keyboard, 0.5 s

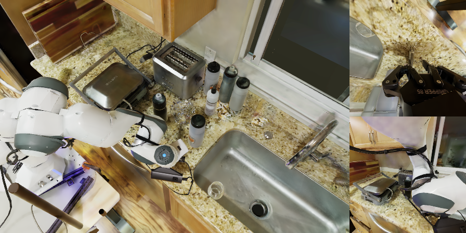R -26 1151 495, 5 93 37, -98 -2 18, 41. Camera 1436, -1 84 54, 100 1 0

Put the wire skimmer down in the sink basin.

> d1 f9 w3
